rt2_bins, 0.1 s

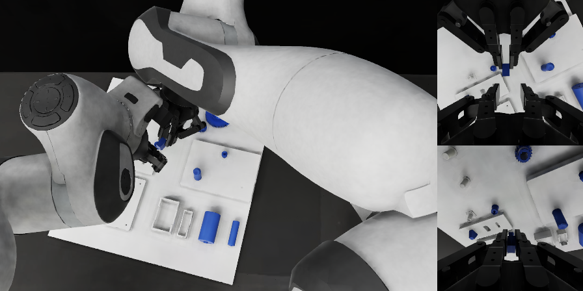R 558 95 94, -38 33 -87, -64 -76 -1, 11. L 513 125 122, 20 -17 -97, -65 -76 0, 30. Camera 236 -2 822, 38 -1 -93, -1 -100 0

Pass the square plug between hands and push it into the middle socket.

0 128 128 128 128 128 128 255 128 128 128 128 128 128 164
